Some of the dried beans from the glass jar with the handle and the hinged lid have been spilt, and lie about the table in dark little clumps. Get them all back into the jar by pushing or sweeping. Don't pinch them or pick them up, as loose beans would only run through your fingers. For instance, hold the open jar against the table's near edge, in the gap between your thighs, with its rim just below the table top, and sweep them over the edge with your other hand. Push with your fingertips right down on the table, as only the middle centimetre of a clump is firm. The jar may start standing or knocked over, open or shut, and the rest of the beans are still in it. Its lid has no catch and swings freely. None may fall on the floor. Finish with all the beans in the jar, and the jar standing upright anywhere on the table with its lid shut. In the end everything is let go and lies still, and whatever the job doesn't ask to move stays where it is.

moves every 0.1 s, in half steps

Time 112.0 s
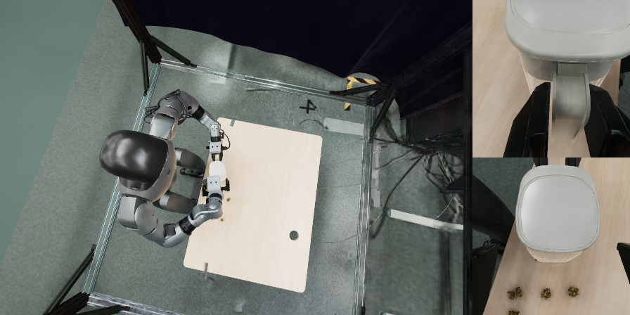C578 R477721270496571570600500505082e440689215 L475737289503551414400499496020e445682346

hold
hold
hold
R500522519504500499500
R500546538508500499500
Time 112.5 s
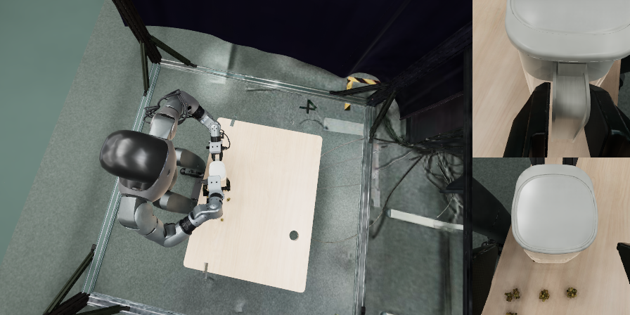C578 R477722272497570571600500504082e440689216 L475737289503551414400499496020e445682346

R498544530506498500500
R496536527
R498532524
R496526520
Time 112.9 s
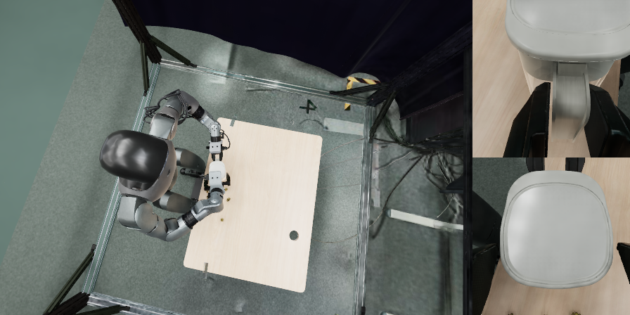C578 R477728278496568573600501505082e440691220 L475737289503551414400499496020e445682346

R498516511
R497506505497500499492
R499506503497500499491
R497486505493500498495
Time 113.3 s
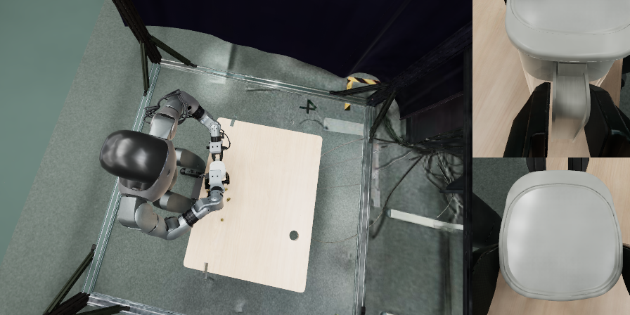C578 R477729278496569573600501504076e441692221 L476737289504551414400499495020e445682346

R497468510489498498500
R496452525487498498500
R496446539484498497500
R495454553482498498500
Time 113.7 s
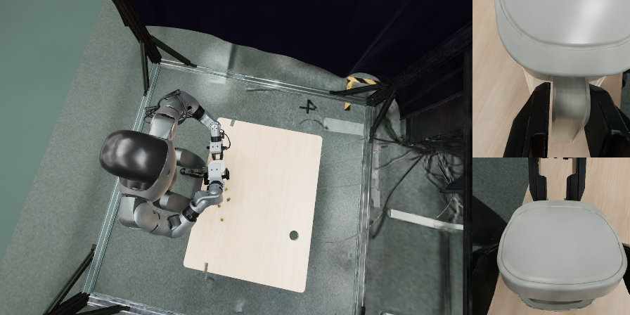C578 R477721283496574567600500505076e445690224 L476737289504551414400499495020e445682346

R494468557480500498500
R494488557480502498500
R493502555482502498500
R497508535487502498500
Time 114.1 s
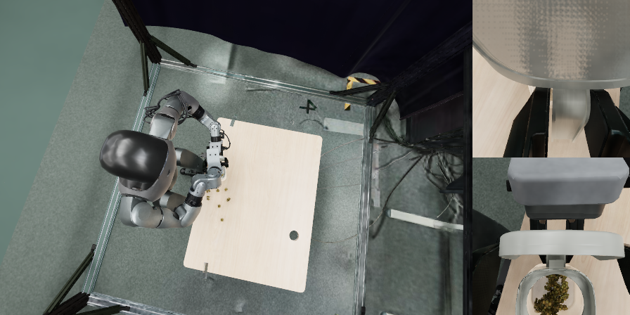C578 R476718293497580559600500505076e452688233 L476737289504551414400499495020e445682346

R499508515494500500500
R500500506497500499506
R501494508499500498506
R499470511506500498500
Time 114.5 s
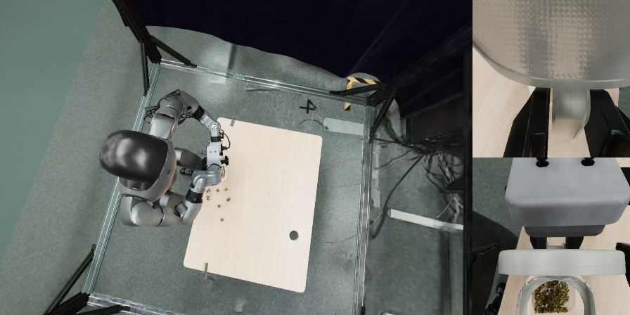C578 R476718295497581558600501505080e454688236 L475737289504551414400499495020e445682346

R500448513512500498500
R501430510516500499500
R501426508519500500500
R501438502517500501500
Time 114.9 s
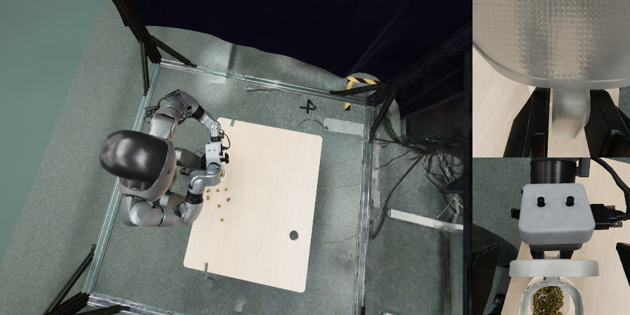C578 R476708296498576565600499505081e455686235 L476737289504551414400499495020e445682346

R501450496515500499500
R503470465508500499500
R502482438
R502490442e495490441
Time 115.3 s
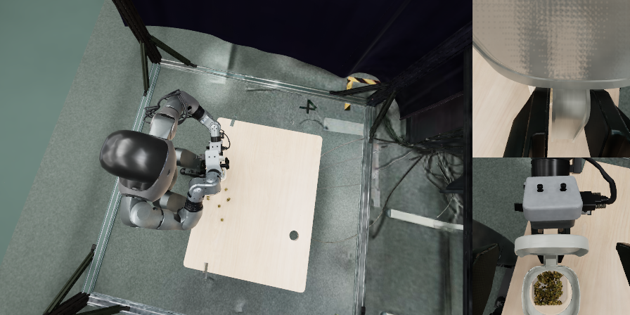C578 R477704289498574567600500503081e455685229 L476737289504551414400499495020e445682346

R500510449499490496500e493488441
R498528450494482496500
R501542441489476493500
R503532459492484494500
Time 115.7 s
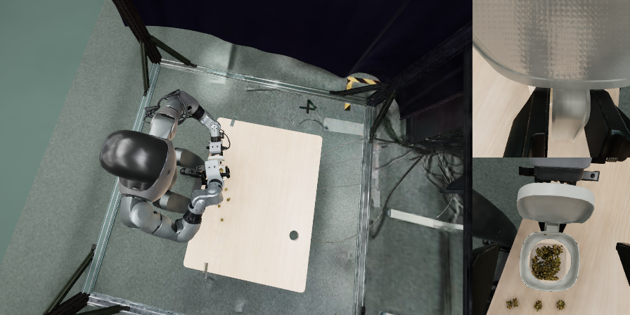C578 R477708279494577564599497512081e453683220 L476737289504551414400499495020e445681346

R498534458492482494500 L473488494503510501490
R498542450490480495500e486482458 L445478487504520501490
R497554436487476494500e484476453 L422470482504528501490
R496538457492482496500 L441480482503522501490
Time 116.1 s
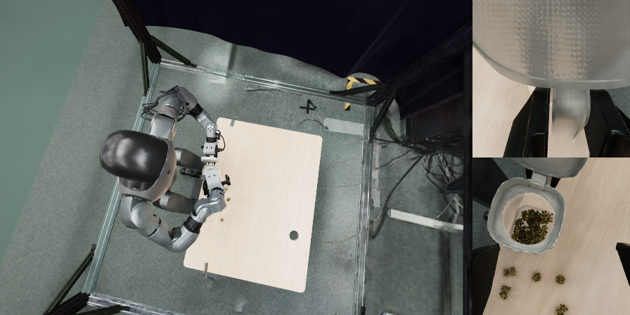C578 R477716270489581557597496524081e450681213 L467734288494553415400499507020e444677349

R494538464494482496500 L444486477502520499490
R495546455490482495500 L437492469504522499490
R496558438485478494500 L418492464506528500490
R497542454489484493500 L437496475505522503490
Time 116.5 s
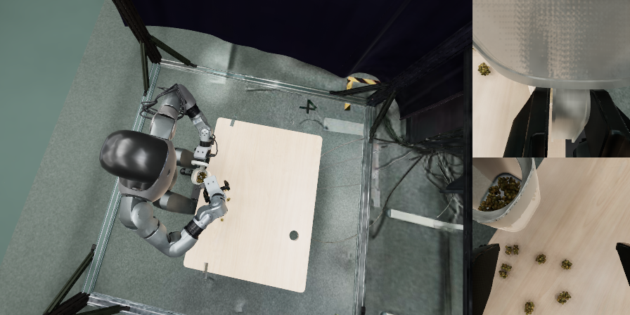C578 R476723263484584552593495535081e448679210 L457731283483554418402500520020e444676349

R493546454487484494460 L439504474505522503490
R490554453487482494460e494490487 L433512470507524502490
R488566441485478492460e494490487 L419514460507528502490
R489550455488482496460 L435510471505522503490
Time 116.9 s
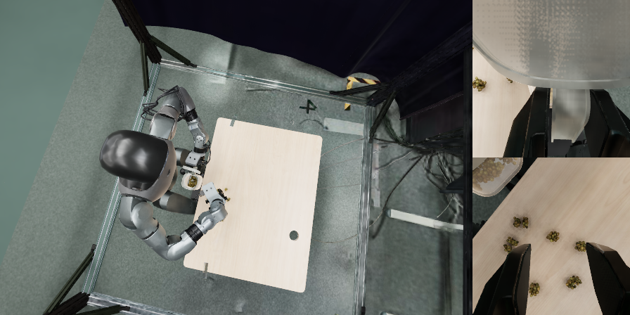C578 R474732255482588545589495546029e447678208 L447732277473556422406500533020e443679348

R485552463487482494471 L459518484503512503490
R481560462487482494488 L477522495
R476572455485478492500 L481528494
R482554466488484496500 L483520499
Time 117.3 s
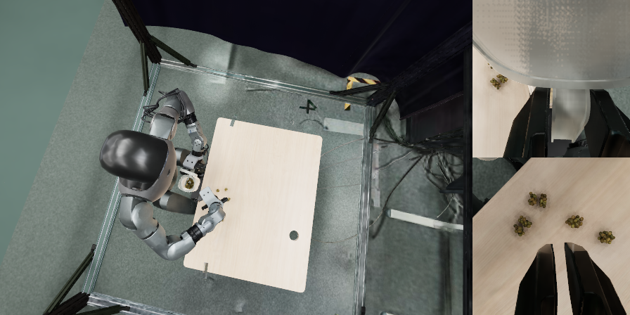C578 R471741250481591537583495555007e446680208 L444736276471557424407500536020e443682346

R478556478486482496500 L485530499503500501490
R472566486485480494500 L487540500504500501490
R464580487483476493500 L490554501508500499490
R474558486486484496500 L489538504507502502490
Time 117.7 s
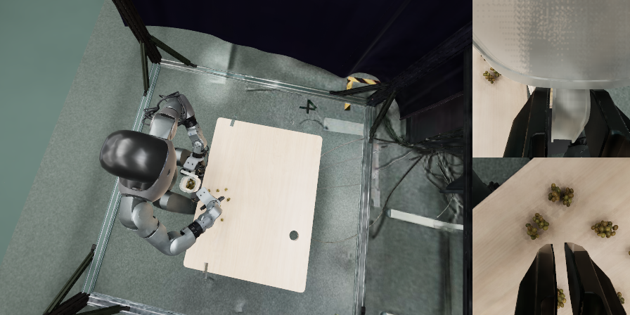C578 R467752249481594529576496565007e446683211 L444742276472560425407500535020e442685344

R487546486486484496500 L486550503509502501490
R495542487484480495500 L486566503510502499490
R496544489483476493500 L486580503514502497490
R497532486485484494500 L484582508516502499490
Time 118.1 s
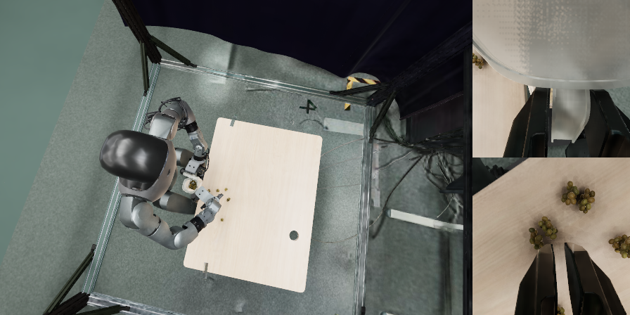C578 R466758249481596521569498573007e447685216 L445753275473564428406501535020e443690339

R497520484490492497500 L484574508513502500490
R498512488 L483564506511502501490
R499510490 L484554508509504501490
R497508492 L481544506509504501490
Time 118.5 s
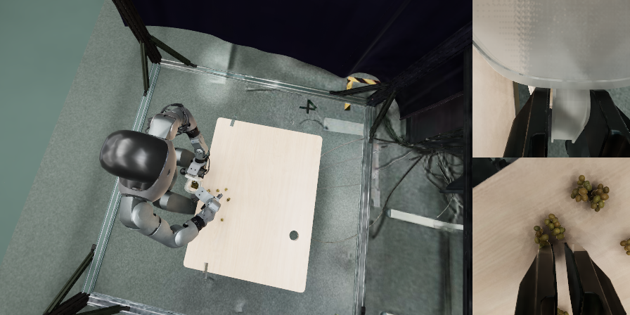C578 R466760248482597518567499574007e448685217 L445763276474569432407500535020e443694334

R497506492 L483532506504502501490
R498508494 L487526505503494503490
R497510492 L490522501501488504490
R499512492 L491520499501486502490
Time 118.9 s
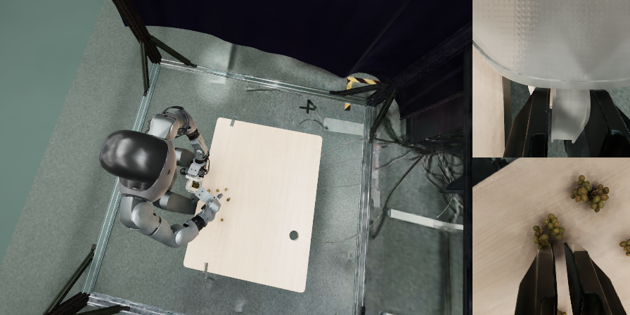C578 R466760248481596518566499575007e448685217 L445767276477570432405500532020e443696331

R497514492 L493516498501486502490
R496514493 L496514499501484504490
R496512493 L499510498499484504490
R497512491 L499508498499484504490
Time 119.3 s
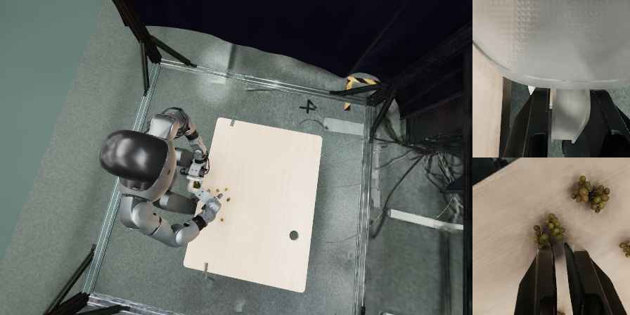C578 R466760248480596519565499576007e449685217 L445769276482570431403499524020e442697330

R497512491 L499506498501490502490
R495512491 L501504497500494500490
R495512491 L501502497
R496512493
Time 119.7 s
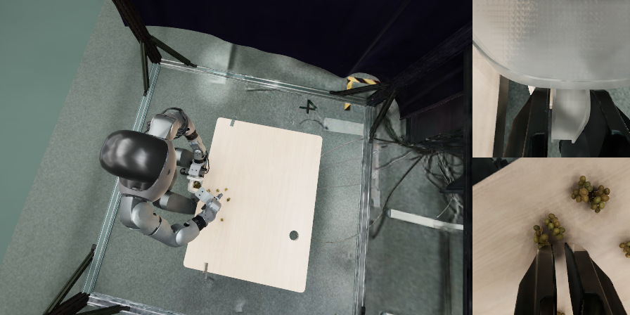C578 R466760248480596519565499576007e449685217 L445770276484570431402498522020e441697330

R496512493 L501500496
R496512493 L501500496
R496512493
R496512493
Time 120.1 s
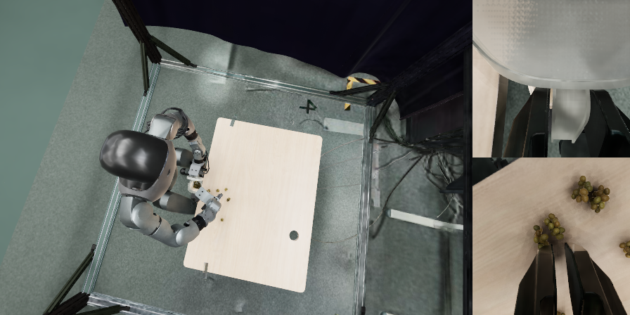C578 R466760248480596519565499576007e449685217 L445770276484570431402498521020e441697330

R495512491
R495512491
R496512493
R496512493
R496512493
R497502491497506499500
R499494490497510499500
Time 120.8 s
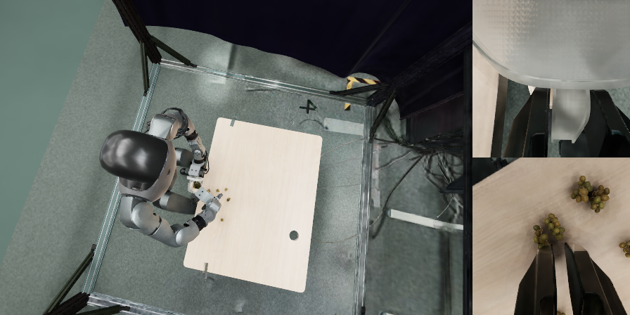C578 R466760248481596519566498575007e448685217 L445770276484570430402498521020e441697330

R483496506499506503500
R467498522502500506500
R454498539508492512500
R450500540511490513500
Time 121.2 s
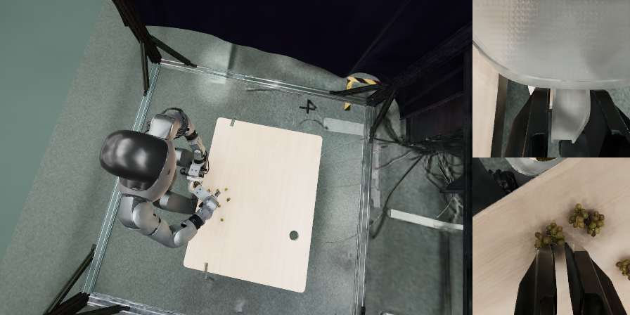C578 R462760252479596521567498574007e446686217 L445770276484570430402498521020e441697330

R446500540511488515500
R443500538511490515500
R443500538510490516500
R443500538510492516500
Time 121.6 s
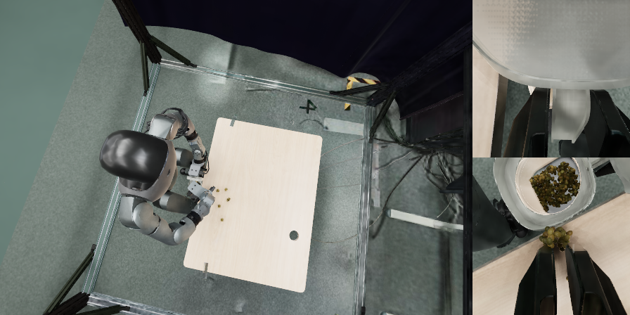C578 R454759259471592526563498578007e445688218 L445770276484570430402498521020e441697330

R461482522502490506500
R477462508494486494500
R519460494491486486500
R551468487490486484500
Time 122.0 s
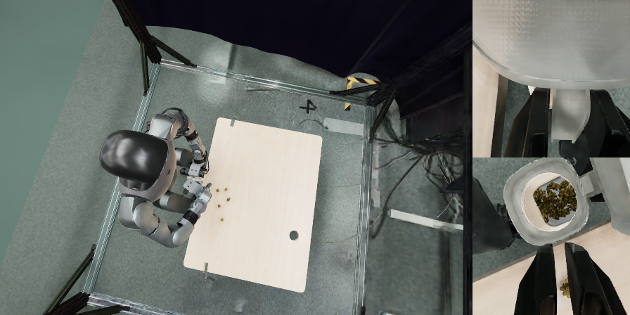C578 R454754260472593523557498582007e445687217 L445770276484570430402498521020e441697330

R559480482492488488500
R564496478490490491500
R566512476490490491500
R561518475490492491500
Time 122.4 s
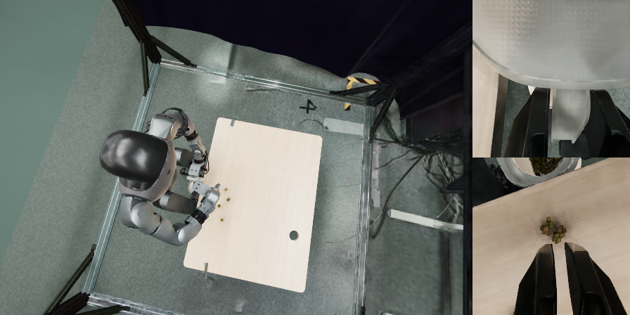C578 R466753257478596516551498586007e451684219 L445770276484570430402498521020e441697330

R534530482490490489500
R511542483487488486500
R500538487490490489500
R496530489494496494500
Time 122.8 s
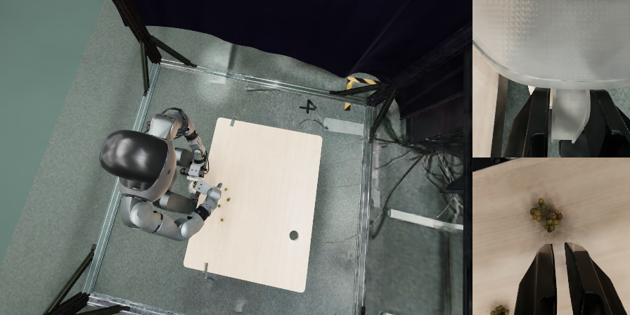C578 R469758257483598511546498589007e453685223 L445770276484570430402498521020e441697330

R476518498497498503500
R457510510501496510500
R443504519506494517500
R438502523509492520500
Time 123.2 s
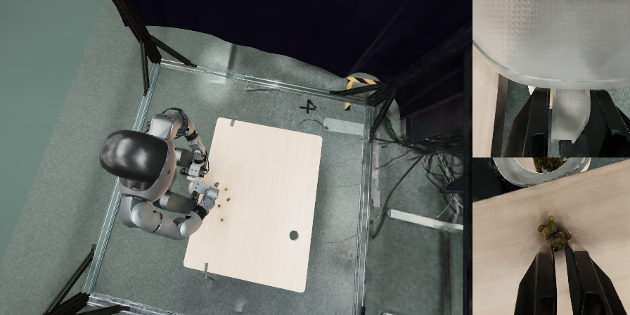C578 R463760259478597513545498589007e451687223 L445770276484570430402498521020e441697330

R434500524511492526500
R432500525511490526500
R456482513503490509500
R475464502496492493500
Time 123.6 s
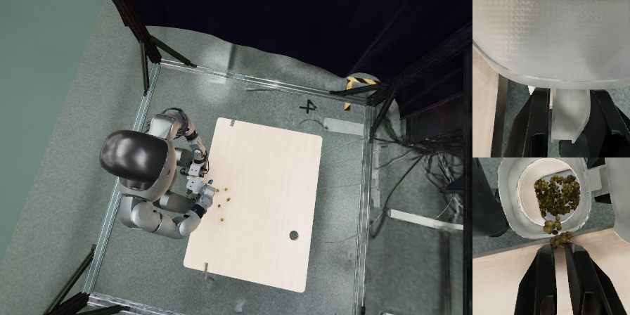C578 R454758262468593516541499591007e450688224 L445770276484570430402498521020e441697330

R520460495492492482500e489496474
R555468494493492479500e508492493
R569480485492494482500
R571488484492494484500
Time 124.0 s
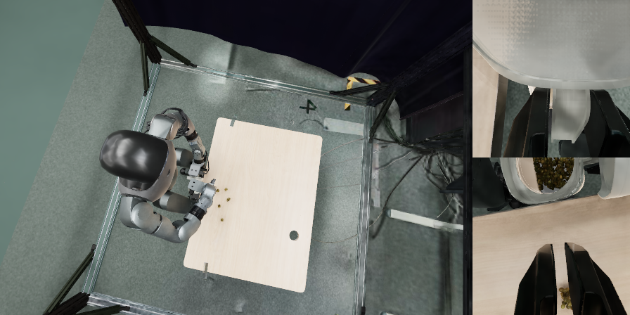C578 R462752260478597511537498593007e451686221 L445770276484570430402498521020e441697330

R575498479492494482500
R569500481492496484500
R569508481492496484500
R575516479492496482500
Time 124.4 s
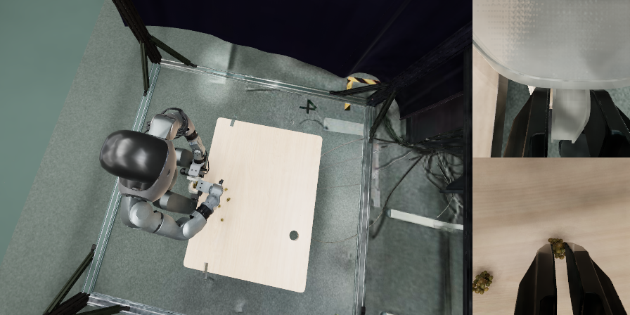C578 R474752258487599507534498594007e455683224 L445770276484570430402498521020e441697330

R569520474490496484500
R539532478490494482500
R515542482487494479500
R505536484488496483500
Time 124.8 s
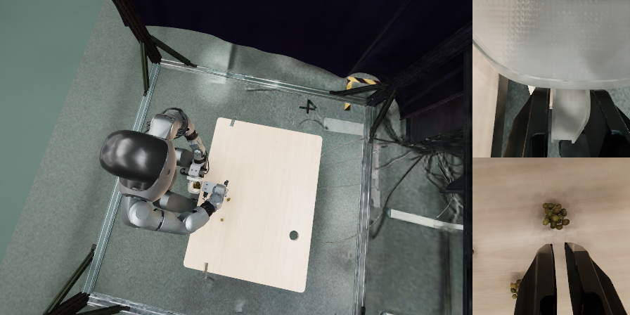C578 R481757257498600502531499595007e457683229 L445770276484570430402498521020e441697330

R502526487492498490500
R480514496498498501500
R456510500499498509500
R441504507504494518500
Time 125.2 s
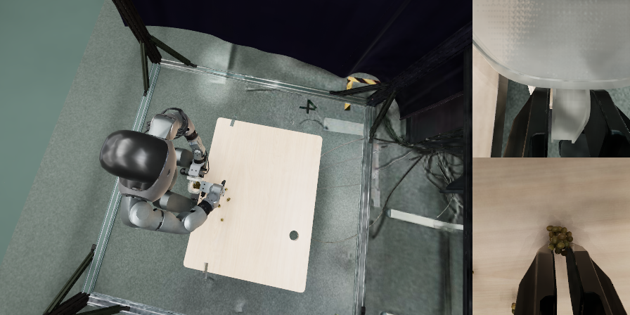C578 R477760258497600503530498595007e455685229 L445770276484570430402498521020e441697330

R436500511506494523500
R432500512508494529500
R431500513508494529500
R431500513508494529500
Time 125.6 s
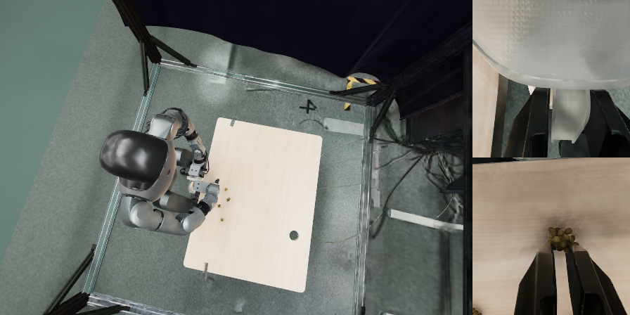C578 R466760260482598507527498596007e454686228 L445770276484570430402498521020e441697330

R431500513507496532500
R430500511507496532500
R432502506504496530500
R465482501499506511500
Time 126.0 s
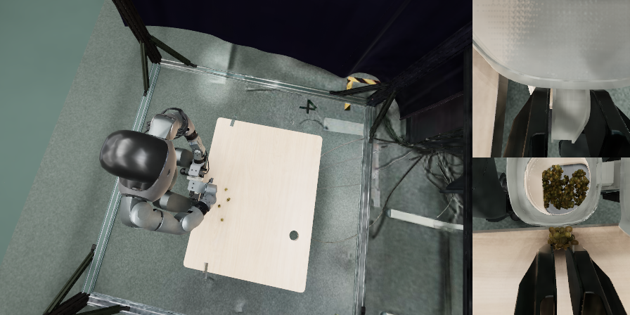C578 R456759262466594510525499597007e452687227 L445770276484570430402498521020e441697330

R503462495491518492500
R535460478489526480500
R553472463490528478500e481494458
R545486459492522482500e485494467
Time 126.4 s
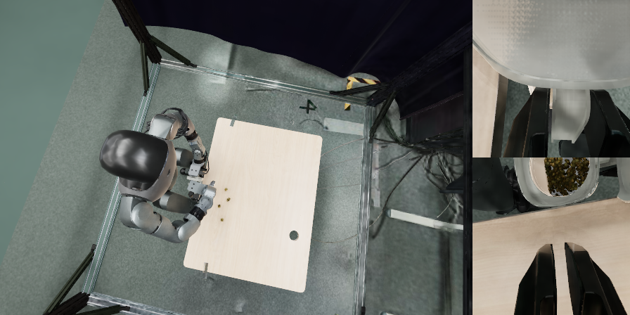C578 R460754257475596509539502592007e449686220 L445770276484570430402498521020e441697330

R551492451491520480500
R555492445488520479500
R552494448489518480500
R553494450491520480500
